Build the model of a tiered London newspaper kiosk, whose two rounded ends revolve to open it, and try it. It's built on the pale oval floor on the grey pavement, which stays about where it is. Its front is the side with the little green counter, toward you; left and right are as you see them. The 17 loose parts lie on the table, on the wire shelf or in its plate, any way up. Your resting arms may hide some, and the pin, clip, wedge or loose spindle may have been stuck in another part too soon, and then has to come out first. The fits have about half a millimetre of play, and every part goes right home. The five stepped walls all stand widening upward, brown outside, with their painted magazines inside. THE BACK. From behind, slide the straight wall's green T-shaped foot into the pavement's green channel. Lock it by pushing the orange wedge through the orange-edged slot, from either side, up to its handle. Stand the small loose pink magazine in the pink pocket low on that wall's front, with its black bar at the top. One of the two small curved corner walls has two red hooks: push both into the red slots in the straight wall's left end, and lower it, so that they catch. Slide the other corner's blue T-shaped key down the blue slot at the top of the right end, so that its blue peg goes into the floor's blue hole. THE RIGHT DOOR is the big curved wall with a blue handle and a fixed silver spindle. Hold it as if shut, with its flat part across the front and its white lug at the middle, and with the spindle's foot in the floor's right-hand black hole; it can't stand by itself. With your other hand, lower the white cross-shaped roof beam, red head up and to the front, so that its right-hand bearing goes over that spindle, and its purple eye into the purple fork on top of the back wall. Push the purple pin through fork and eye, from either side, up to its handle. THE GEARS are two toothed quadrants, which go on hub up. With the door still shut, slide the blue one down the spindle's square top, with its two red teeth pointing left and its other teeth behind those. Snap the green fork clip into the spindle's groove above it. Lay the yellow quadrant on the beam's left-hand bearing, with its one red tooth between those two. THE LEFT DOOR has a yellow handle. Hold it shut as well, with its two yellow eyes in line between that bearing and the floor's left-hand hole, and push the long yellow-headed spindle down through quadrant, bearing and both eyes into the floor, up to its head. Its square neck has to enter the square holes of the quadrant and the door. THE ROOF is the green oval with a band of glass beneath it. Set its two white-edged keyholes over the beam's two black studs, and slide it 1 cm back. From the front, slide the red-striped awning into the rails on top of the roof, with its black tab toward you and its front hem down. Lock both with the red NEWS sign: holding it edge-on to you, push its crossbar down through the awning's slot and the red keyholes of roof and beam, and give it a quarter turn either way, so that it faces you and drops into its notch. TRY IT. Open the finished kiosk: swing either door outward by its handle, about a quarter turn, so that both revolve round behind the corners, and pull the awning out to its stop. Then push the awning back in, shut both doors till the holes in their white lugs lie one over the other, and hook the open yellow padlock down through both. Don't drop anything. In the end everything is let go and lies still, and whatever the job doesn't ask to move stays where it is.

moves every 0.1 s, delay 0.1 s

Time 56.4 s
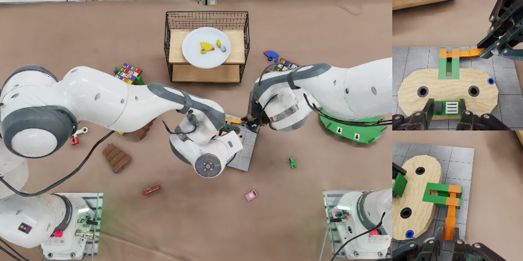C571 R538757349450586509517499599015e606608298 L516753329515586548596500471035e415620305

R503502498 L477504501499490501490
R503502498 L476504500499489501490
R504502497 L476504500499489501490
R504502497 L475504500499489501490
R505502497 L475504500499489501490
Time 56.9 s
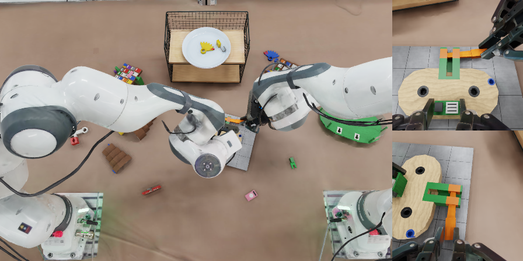C571 R537757349450586509517499599015e606608298 L515753330514586549596499473035e415620305

R505502496 L475504499499490502490
R505502496 L476504499499490502490
R505502496 L478504499499491502490
R504502495 L481504498498492501490
R503502494 L483504497498493501490
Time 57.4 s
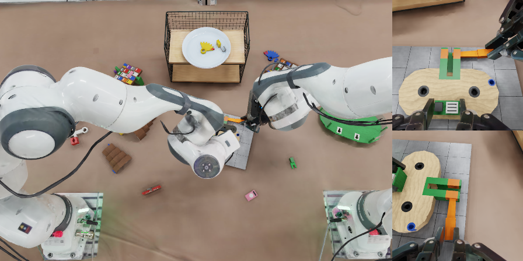C571 R538757350450586510517499598015e606608298 L513753330513586550597500476035e415619305

R503502494 L484504497498493501490
R503502495 L484504497498493501490
R502501495 L484504497498493501490
R501500496 L484504497498493501490
R500500497 L484504497498493501490
R500499498 L484504497498493501490
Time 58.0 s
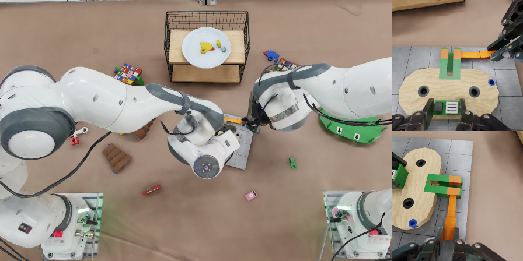C571 R538758349450586509517499599015e606608298 L513753330513586550597500476035e415619304

R499499498 L484504497498493501490
L484504497498493501490
L484504497498493501490
L484504497498493501490
L484504497498493501490
L484504497498493501490
L484504497498493501490
L484504497498493501490
L484504497498493501490
L484504497498493501490
L484504497498493501490
L484504497498493501490
L485504497498493501490
L485504497498493501490
L485504497498493501490
L485504497498493501490
L485504497498493501490
L485504497498493501490
L484504497498492501490
L483504497497492501490
L483503496497491501490
L482503496497490501490
L481503496497489501490
